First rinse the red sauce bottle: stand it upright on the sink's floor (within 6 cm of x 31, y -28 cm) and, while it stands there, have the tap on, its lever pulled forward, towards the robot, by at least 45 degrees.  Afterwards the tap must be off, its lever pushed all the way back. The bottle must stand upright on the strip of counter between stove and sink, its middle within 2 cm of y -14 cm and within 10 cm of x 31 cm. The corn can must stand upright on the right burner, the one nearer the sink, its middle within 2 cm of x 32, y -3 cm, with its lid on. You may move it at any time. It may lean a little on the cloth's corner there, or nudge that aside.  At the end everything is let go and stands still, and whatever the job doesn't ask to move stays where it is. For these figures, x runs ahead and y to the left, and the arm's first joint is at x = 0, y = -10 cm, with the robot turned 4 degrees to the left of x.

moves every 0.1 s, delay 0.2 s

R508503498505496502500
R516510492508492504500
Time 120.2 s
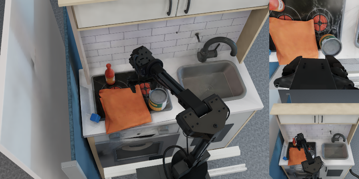C560 R509692368506600495401505485048

R527514486514485507492
R536517484518482509492
R539518482519483510491
R538519483518485511495
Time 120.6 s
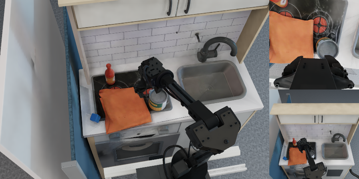C560 R515696365498599512406502465043

R532518486514491508500
R528515490510497506500
R514510494503499503500
R506506497498503501500
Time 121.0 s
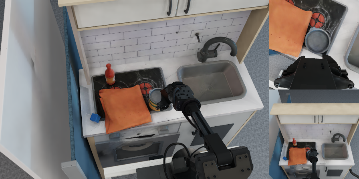C560 R527702360480593531419502441036

R500504498
R499504497
R499504497
R499505497
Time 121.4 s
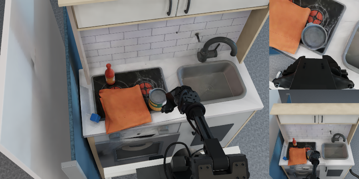C560 R530704359478592533419503441036

R498504498
R499504497
R499504497
R498505497
R499505497
R499504497
R498504497
R499505497
R499505497
R498504498
R498504497
R499504497
R498504497
R499504497
R498504497
R498505497
R499505497
R498504497
R499504498
R499504498
R498504497
R497518496
R496532496497500501500
R495539495494499501500
R494539496493500501500
R492527502494501500500
R491516505495500500500
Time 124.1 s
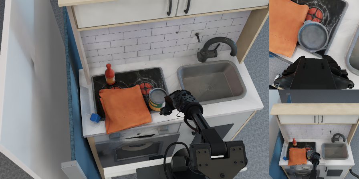C560 R530712361477591536418502442036

R487508511
R487505516
R486505515
R486506513
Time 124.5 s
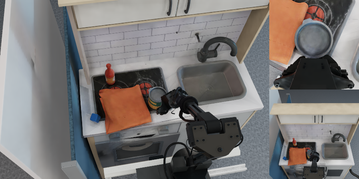C560 R527717365477592533418500442036

R485506512497499499500
R485506513497499499500
R485507512497498500500
R486508511496498500500
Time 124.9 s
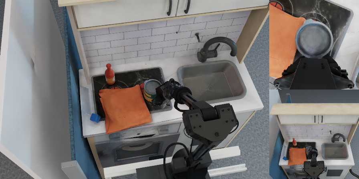C560 R523716372477592533418500443036

R493506506497500500500
R498505500498501500500
R500505496
R499505496
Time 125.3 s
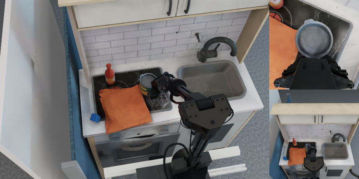C560 R520716378477591533418500442036

R499505496
R498505496
R498505496
R498505495
R499505496
R499505496
R498505496
R498505495
R498505495
R499505496
R499504496
R498504496
R498505495
R498505496
R498505495
R499505495
R499505496
R499505496
R498505496
R498505495
R498505495
R498505496
R498505495
R503496488500501500500
R508488481502502500500
R507474482514504501500
R505464486525506503500
R493463492531504506500
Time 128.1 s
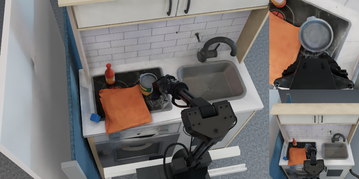C560 R521713374477590537418503443036

R483466497530501508500
R461479504525494510500
R444490511522490512500
R433501513516486515500
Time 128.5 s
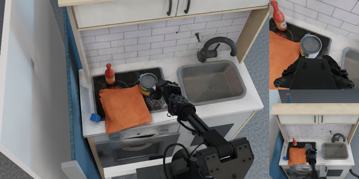C560 R520697374475564573412517455036

R430509513511485517500
R437512514508487517500
R446515512505489516500
R459518511502492511500
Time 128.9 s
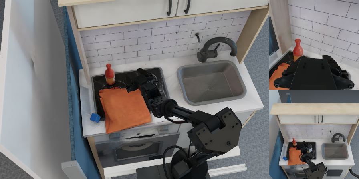C560 R498692383454532583415510449036

R470520511499494506500
R486516506498497502500
R498512500497500500500
R501507497
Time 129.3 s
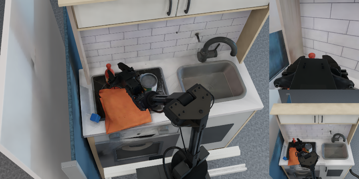C560 R484695389443519580419501442036

R499506497
R498506496
R499506496
R499507496
R499506497
R498505497
R499505497
R499507496
R498507495
R498505496
R499506497
R499506497
R498505496
R499505496
R499506497
R499507497
R499507496
R498506496
R498505497
R498505497
R499506496
R499506496
R499505497
R499506497
R490510501497498500500
R482514506497497500500
R479516510496497499500
R481518510496498499500
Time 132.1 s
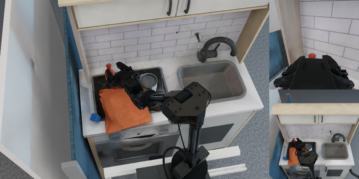C560 R483695390443518580419501442036

R490512505497499500494
R499508500498500500494
R501506498498500500488
R500507497498500500488
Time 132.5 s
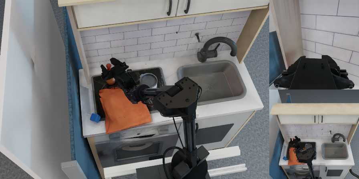C560 R478697396442518579419501441034

R498507496498500500488
R498507496497499499488
R498507496497499499490
R499507496498500500491
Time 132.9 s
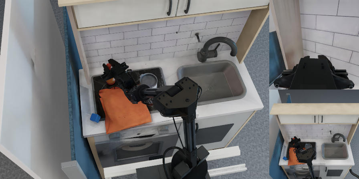C560 R478697396442518579420501441018

R498508496497499500494
R498507496498499500494
R501494498498500500504
R502483499
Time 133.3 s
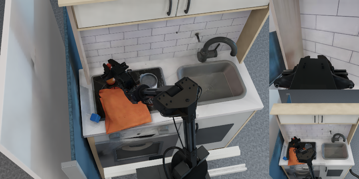C560 R478697396442518579420501441016

R506475500499501501500
R508467501501502503500
R505483499500501501500
R499498497
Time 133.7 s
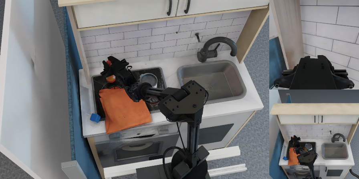C560 R478692395441520579420501440016

R497507496
R496507496
R497507496
R498507496
R498507497
R498508497
R498507496
R498507497
R498507497
R498507496
R498507497
R498507497
R498507496
R498506497
R497507497
R497508496
R498506497
R498506497
R498506497
R498507496
R498506496
R497507497
R497507497
R498508497
R498506497
R512499498498502500500
R528492501498507500500
R545485501500512500500
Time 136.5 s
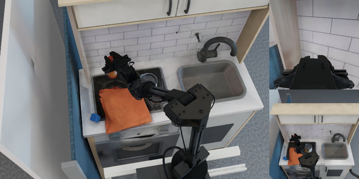C560 R480686396443518580419501442016

R560480503502516501500
R569485503502519501500
R573490504502521501500
R574498504501522500500
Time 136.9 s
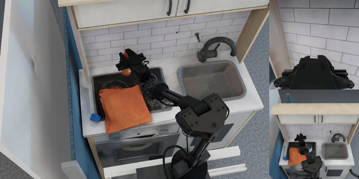C560 R496681396454517587411501454016

R574502504500522500500
R574509503499521500500
R574512503499521500500
R574519503498520501500
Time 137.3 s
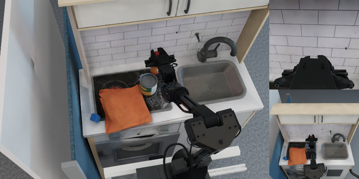C560 R522681398479518596402501479016

R572524502497519501500
R571531501497518501500
R569534500498517501500
R553541499497514501500
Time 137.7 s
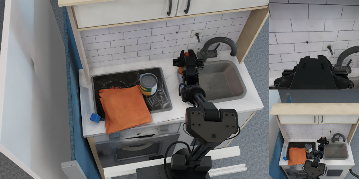C560 R545685399499517599400502499016

R539547499497510501500
R522548498497506501500
R513548497497503501500
R506538497497502501500
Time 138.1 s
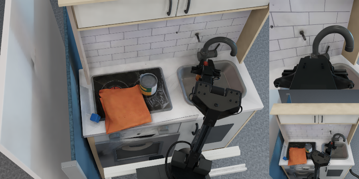C560 R565700400516517597401501516016

R503529498497501501500
R501520499
R500518499
R498512499
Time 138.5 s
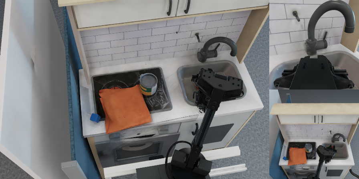C560 R567712399517519597401501517016

R495508498498499501500
R495507498497499501524
R497507498497499500524
R498505499498499500516
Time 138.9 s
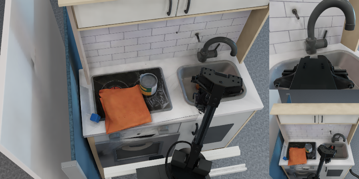C560 R567713400517516597401501517016

R499505498
R499505498
R498504498
R498504499
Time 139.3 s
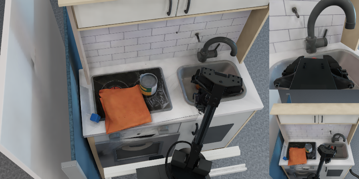C560 R567714400517517597401501517039

R498504499
R499504499
R499504499
R499504498
R499504498
R498504498
R498504499
R498503499
R498504499
R499503499
R498504498
R499504499
R499504499
R499503499
R498504498
R498504498
R498504498
R499504499
R498504499
R498503499
R498503499
R498504499
R499504499
R499504498
R498504498
R499491492
R500478485499501500500
R505471486499496483500
R511470491499491466500
R518482496498490457500
R520490501497489452500
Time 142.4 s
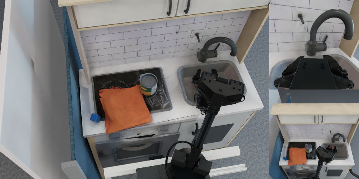C560 R567707396514517597402519511039

R522497503497489451500
R522498505498489453500
R522501505499490453500
R520502505500491451500
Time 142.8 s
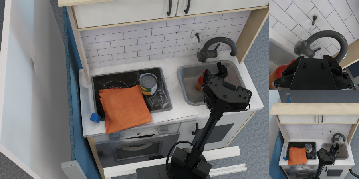C560 R573703397507513599439579494039

R518504507502492453495
R515506509504492452495
R512510510507492453491
R510512511509492454493
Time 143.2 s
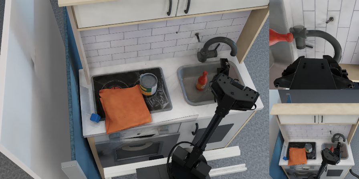C560 R580702400500508600511599492037

R507515515510493456489
R504516519510493457492
R499516525506494465495
R496514528504495474500
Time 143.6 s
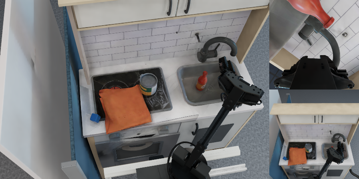C560 R584704406491495599573568510024

R491510529502496483500
R487510529500498490500
R490505517500499496500
R494502505
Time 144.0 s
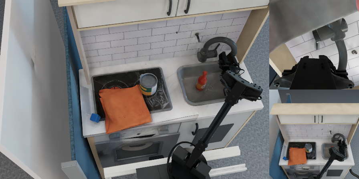C560 R586706416486492599592537516021

R498502500
R499502499
R499502500
R499503500
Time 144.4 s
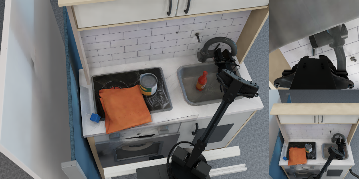C560 R583707419483492598592534518021

R498503500
R499502500
R498502500
R498502500
R498503500
R499503500
R498503500
R499502500
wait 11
R497500507
R494501515
R496500517
R493498518501498501500
R494497517
R495497516
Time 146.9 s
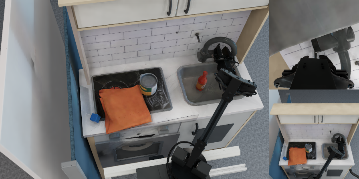C560 R583707423484493598593533517021

R498495509501499500500
R501494502502500499500
R502496499
R501497499
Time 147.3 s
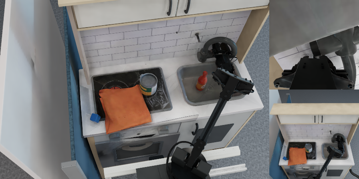C560 R582706428484492598592533518021

R500497500
R500496500
R500496500
R500497500
R500497501
R501497500
R500496500
R500497500
R500497500
R500497500
R500497500
R500497500
R500497500
R500497500
R500497500
R501497500
R500497500
R500497500
R500497500
R501497500
R500497500
R501497500
R500496500
R504490498503501500500
R507485496504501501500
R503491498502500500494
R497495502501499499494
R496497502501499500490
R498497501501500500491
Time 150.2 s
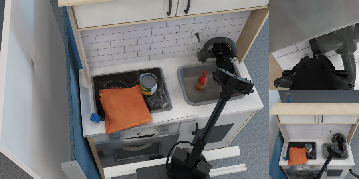C560 R582705428484491598593533518019

R499497500501500500493
R499496500501500500495
R500496500501500500495
R500496500502500500495
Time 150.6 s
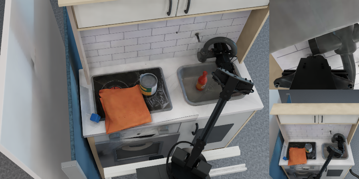C560 R582705428483491598593533519007

R504493494502502500504
R508490488502504500500
R506491486502504501500
R505491486502503502500
R505496485501503504500
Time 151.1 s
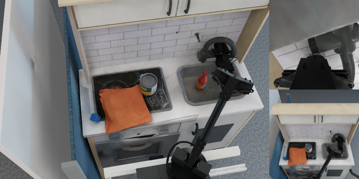C560 R582705427486491599593533517007

R504499484501502505500
R505503484500501506500
R505507485499500507500
R504510485498500509500
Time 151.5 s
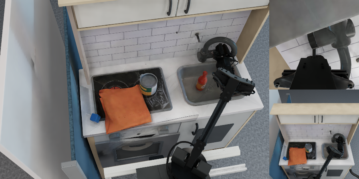C560 R583704423490490599592536513006

R504514484497499510500
R504513485497499511500
R505513485498500511500
R502509490498500508500
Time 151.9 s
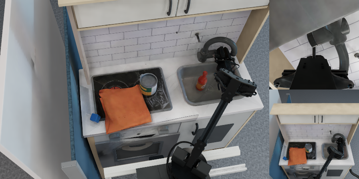C560 R584705420490489599590541514007

R501505495498500504500
R501505496498500503514
R500504495498500503510
R501503496499500501505
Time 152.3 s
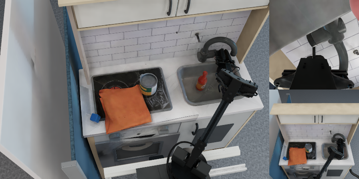C560 R584706418489488599586548515008

hold
hold
hold
R502496490495500503500
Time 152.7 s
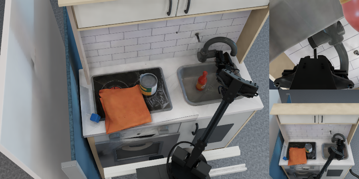C560 R584708417490490599586550514016

R502494482489501505500
R501492488494501502494
R500490498501500499494
R498497502501499500492
R498498502501499500494
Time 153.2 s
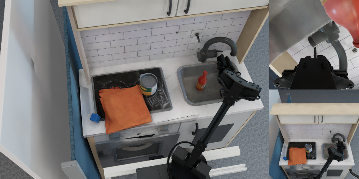C560 R584708412490499600583555509012

R499497501501500500495
R499498501
R500498501
R500498501
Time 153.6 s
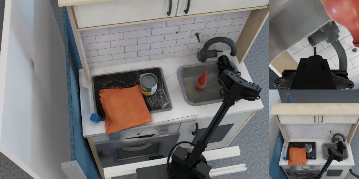C560 R584708412490499600583555509000

R499498501
R499497501
hold
R500498501
hold
R500498501
R498499508
R497499516
R493498520500499501500
R491498522501499502500
R489500521
R490500521501498500500
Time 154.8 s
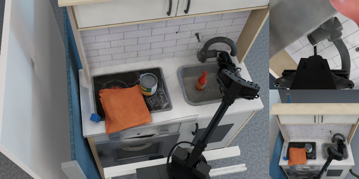C560 R585706417491498600583555508000

R490501517
R489502514
R489502512
R490501512
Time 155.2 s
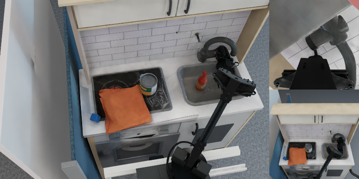C560 R584706422491497600583555509000

R493499507501498500500
R496495503502499500500
R494495504
R494497504
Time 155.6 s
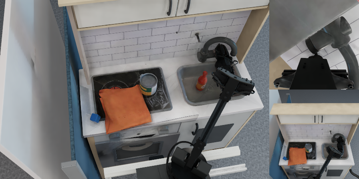C560 R584707424492498600583556508000

R494497504
R495497504
R494497504
R494497503
R496498503
R495499503
R495498502
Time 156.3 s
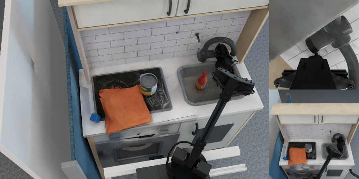C560 R584707424492497600583556508000

R495499502
R495499503
R496499503
R495499502
R499495489
R503492475502499499500
R507490457499502513507
R512487446495506526507
R509487453492509537512
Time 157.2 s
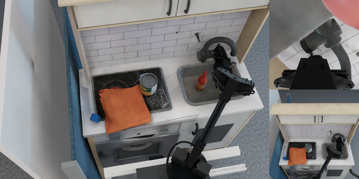C560 R581706420489497599579560511000

R503487464491510544509
R494491473492509546512
R491494477493509546507
R487497480496509546510
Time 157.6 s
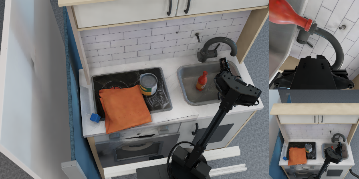C560 R582703405497504600542591498011

R485498483499509547507
R485502485500509547509
R486503486501510547506
R485506487501511546509
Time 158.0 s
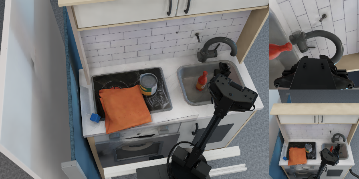C560 R577703396505510599463593492025

R484509489501511546506
R482514492502510546507
R482518494502510544505
R484521499501508534500
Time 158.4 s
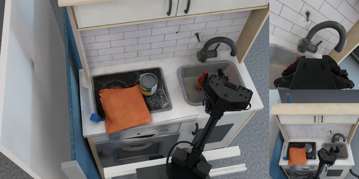C560 R572705392513514598411546505036

R485524503500505524500
R491516501500502512500
R497507498499501503500
R502502497
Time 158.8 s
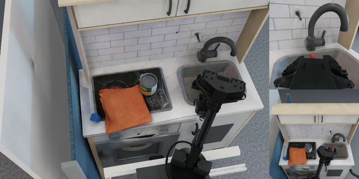C560 R566712392516517597401503516039

R503501498
R502501498
R502500498
R502501498
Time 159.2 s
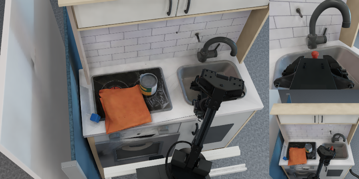C560 R566713392516518597401502516039

R502501498
R502501498
R502501498
R502500498
R502500498
R502501498
R502501498
R503500498
R503500498
R502501498
R502501498
R502500498
R503500498
R502501498
R502501498
R502500498
R502501498
R502501498
R502501498
R502500498
R502503507499500500500
R502506516498500501500
R503507519
R503507518498500501500
R505504509498501501494
R506499501500502500494
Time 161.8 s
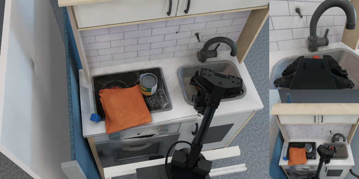C560 R566714398516518597401502516039

R505499497500502500488
R504500498500502500488
R504501498500501500488
R503501498500501500488
